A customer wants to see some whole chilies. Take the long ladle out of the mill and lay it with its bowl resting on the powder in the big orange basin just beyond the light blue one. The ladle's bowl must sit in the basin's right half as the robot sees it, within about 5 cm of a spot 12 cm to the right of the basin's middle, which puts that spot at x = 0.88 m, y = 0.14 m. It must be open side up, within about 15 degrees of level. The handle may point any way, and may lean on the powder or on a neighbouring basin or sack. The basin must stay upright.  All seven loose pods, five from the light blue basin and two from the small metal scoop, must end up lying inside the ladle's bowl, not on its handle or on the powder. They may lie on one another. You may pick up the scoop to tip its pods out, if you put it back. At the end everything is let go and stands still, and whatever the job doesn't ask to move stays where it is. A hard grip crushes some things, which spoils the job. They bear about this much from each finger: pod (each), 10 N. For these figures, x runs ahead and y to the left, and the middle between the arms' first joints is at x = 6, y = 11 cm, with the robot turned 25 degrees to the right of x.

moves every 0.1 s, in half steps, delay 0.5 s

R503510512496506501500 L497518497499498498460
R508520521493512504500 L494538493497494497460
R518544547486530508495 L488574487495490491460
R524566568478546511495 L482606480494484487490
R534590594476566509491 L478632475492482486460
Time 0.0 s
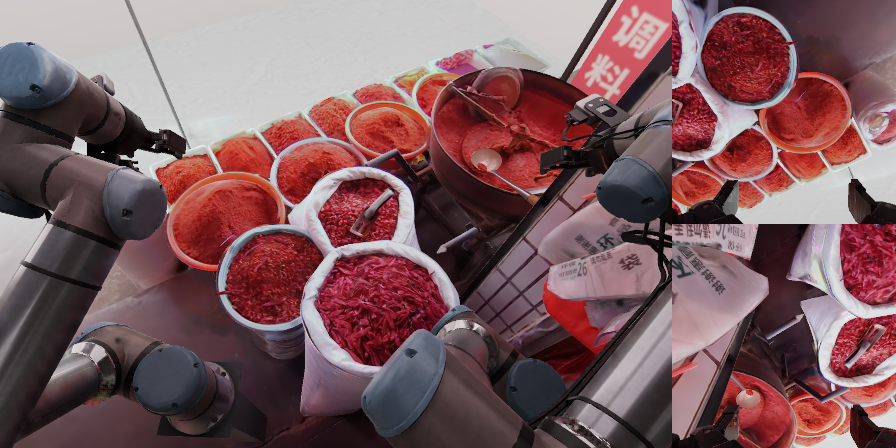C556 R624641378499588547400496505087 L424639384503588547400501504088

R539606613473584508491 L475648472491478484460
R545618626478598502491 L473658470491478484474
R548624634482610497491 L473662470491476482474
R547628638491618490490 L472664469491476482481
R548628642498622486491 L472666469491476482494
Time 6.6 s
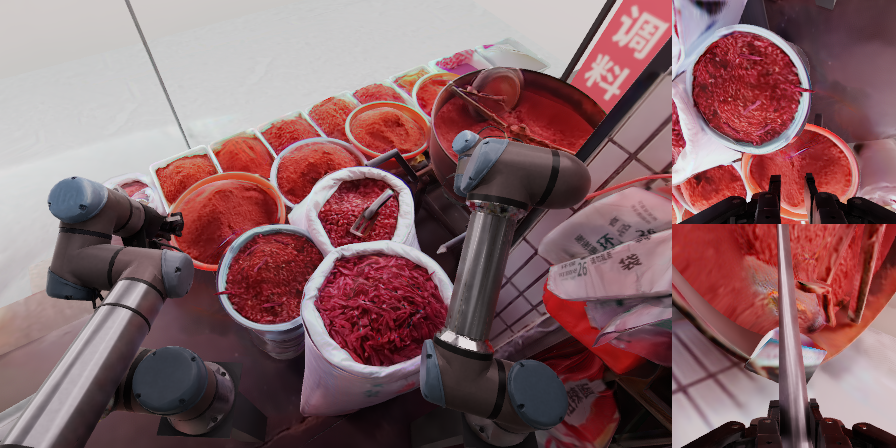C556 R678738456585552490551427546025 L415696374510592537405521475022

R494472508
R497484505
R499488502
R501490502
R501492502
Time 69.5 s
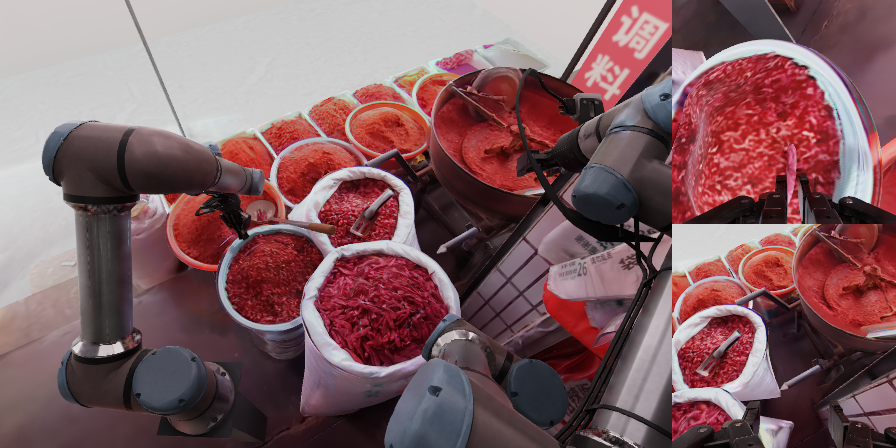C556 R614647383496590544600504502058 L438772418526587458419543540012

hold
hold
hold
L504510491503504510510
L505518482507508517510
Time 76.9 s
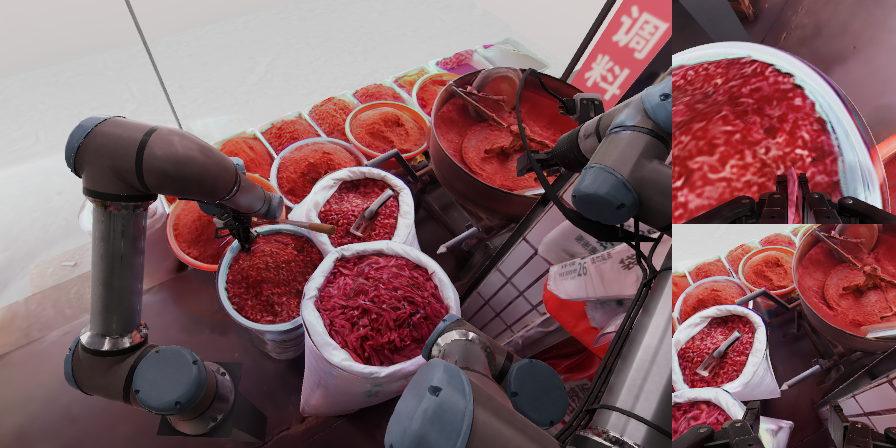C556 R614647383496590544600504502058 L438779411502594465417521551011

L499490502
L501496502
hold
hold
hold
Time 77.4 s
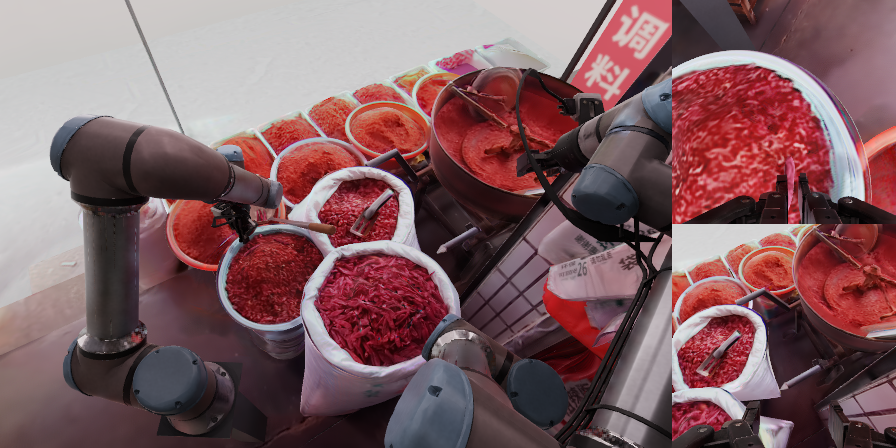C556 R614647383496590544600504502058 L438771414502594465417521551011

hold
hold
hold
hold
hold
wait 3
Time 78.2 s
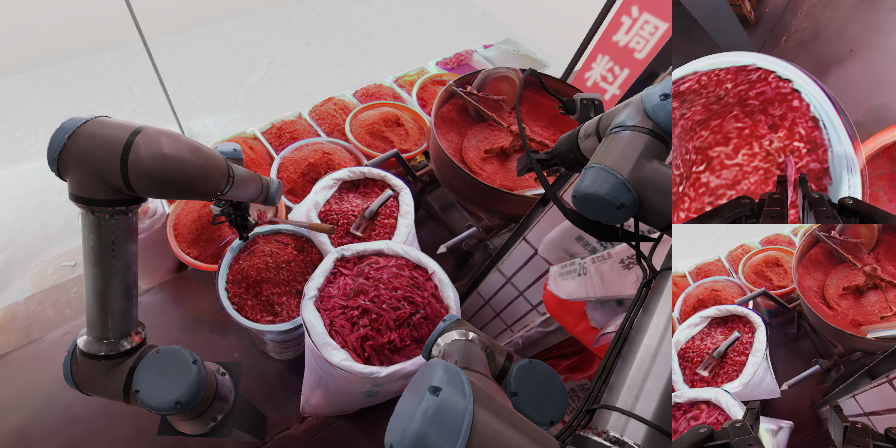C556 R614647383496590544600504502058 L438770415502594465417521551011

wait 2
L500512494499500498510
L499526490499502498510
L500552479499502496510
L500572473498502494510
L500576471
L500572473
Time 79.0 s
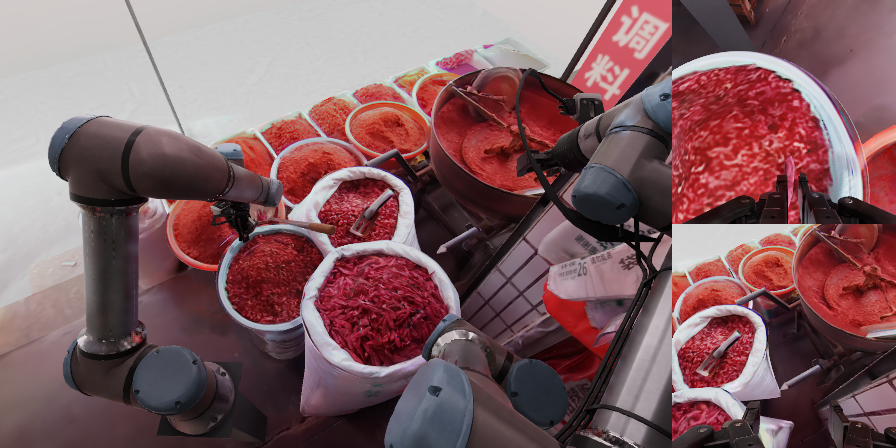C556 R614647383496590544600504502058 L438771414502593465417521551011

L500556479
L499540484
L499524490
L498514494
L499508498
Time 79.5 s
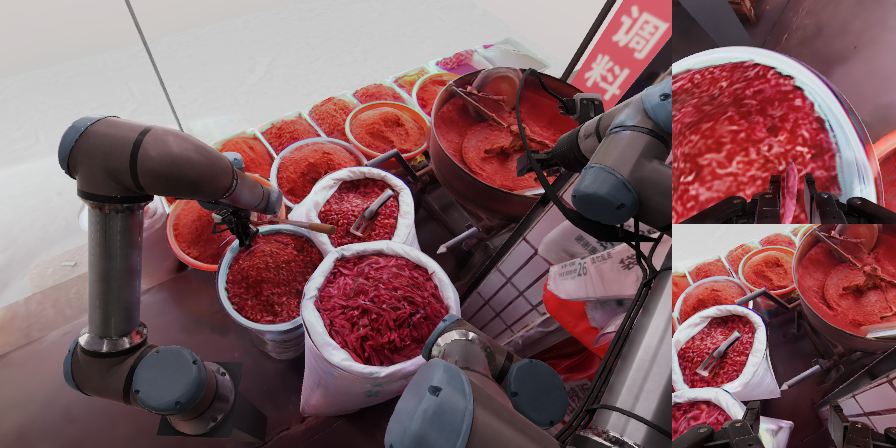C556 R614647383496590544600504502058 L439780411504593464418523552021

L500504500
hold
hold
hold
hold
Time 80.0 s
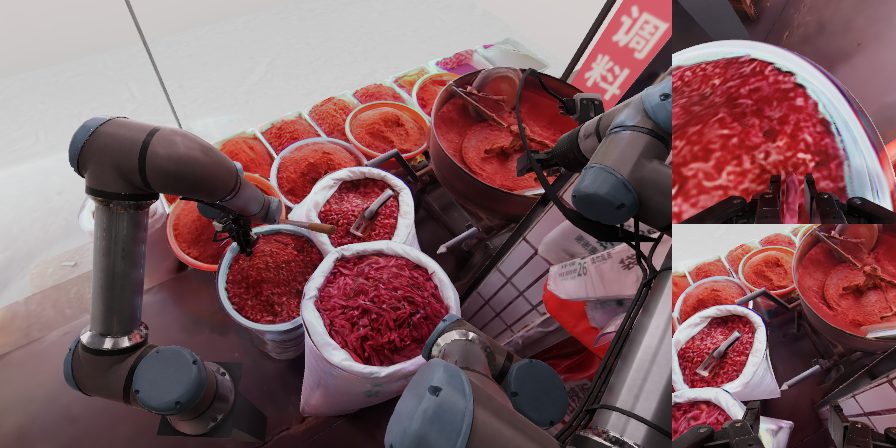C556 R614647383496590544600504502058 L438784409504593464418524552021

L500498500500500500490
L500498500500500500490
L500498500500500500490
hold
hold
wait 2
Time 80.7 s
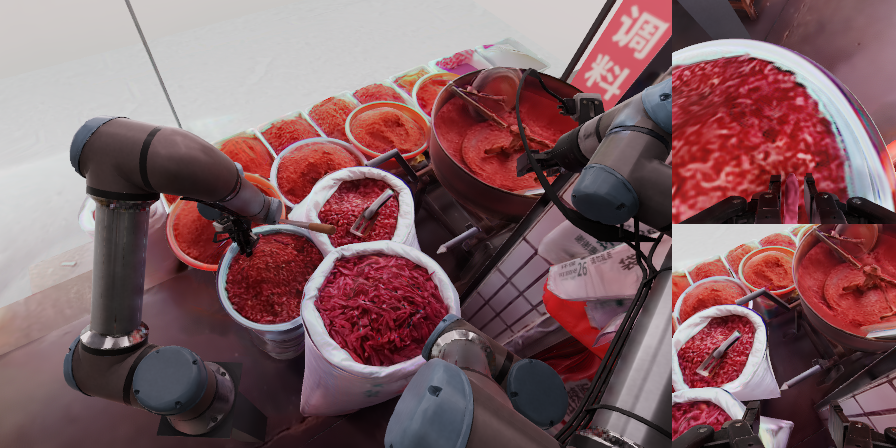C556 R614647383496590544600504502058 L439785409504593464418524552021

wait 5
L498498501
L499496502
L498482509
L498468513
L498450521
L497436526
L496432528
L496432528
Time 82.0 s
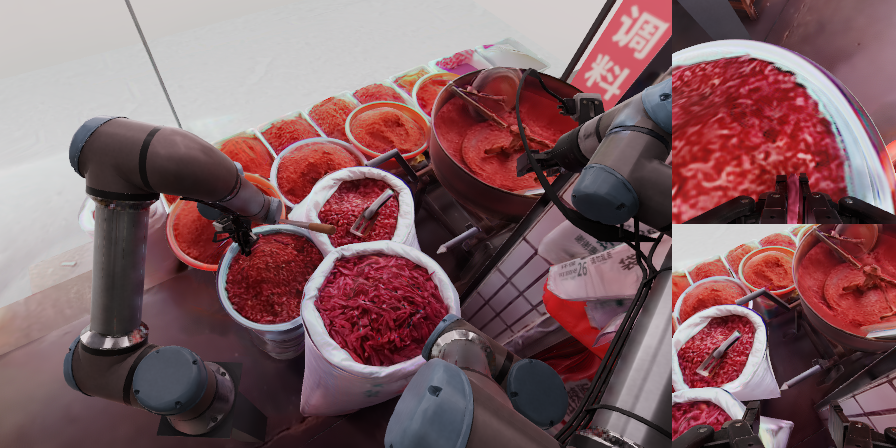C556 R614647383496590544600504502058 L438784409504593464418524552012

L496450522
L496466516
L498480509
L497490505
L499496504
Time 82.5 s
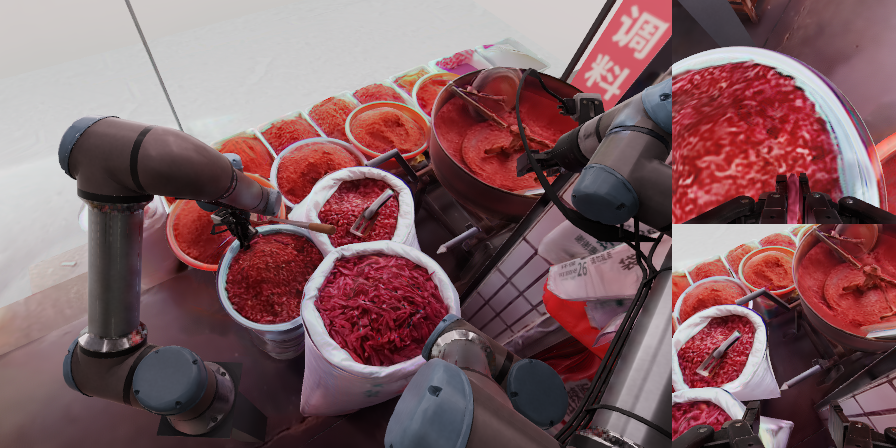C556 R614647383496590544600504502058 L438776412504593463418524552012

hold
hold
hold
hold
hold
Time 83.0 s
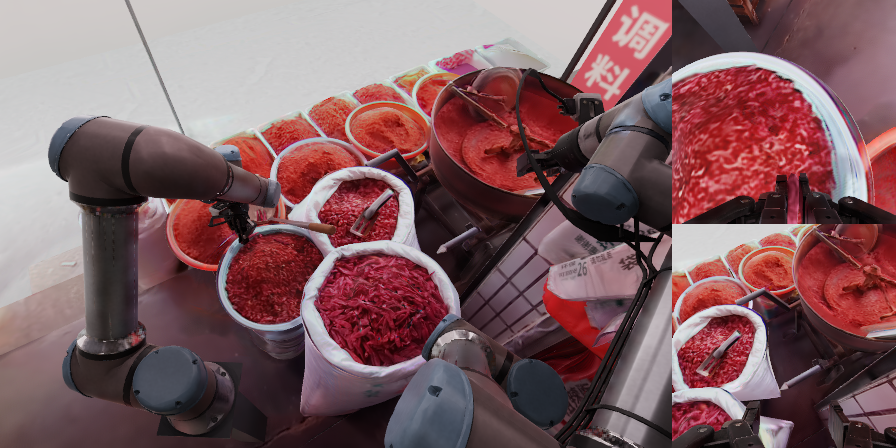C556 R614647383496590544600504502058 L438772414504593464418524552012

hold
L501504516502494501500
L500504535505486503500
L500510579512470507500
L501512616518456511500
L502526658525440516500
L503540689530428518500
L504560705535420519500
L502578712537414520500
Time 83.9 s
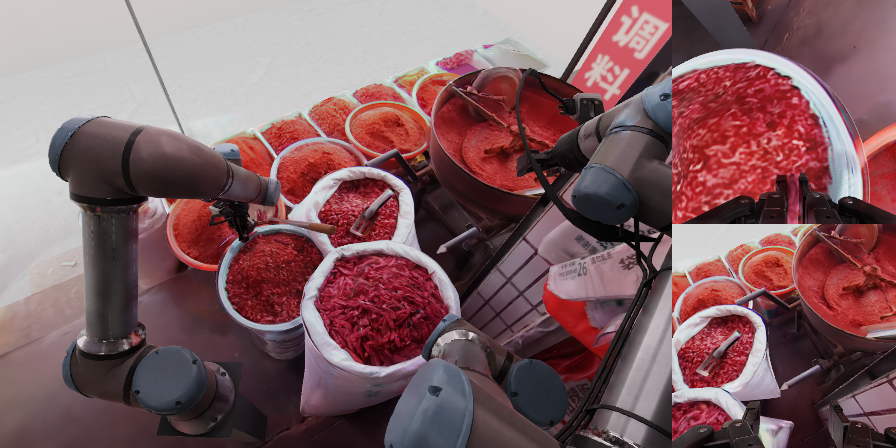C556 R614647383496590544600504502058 L438772417505594465416522549012

L502600706537416518500
L501618698537418518500
L500644656529434514500
L501664616522450510500
L502670570512468507500
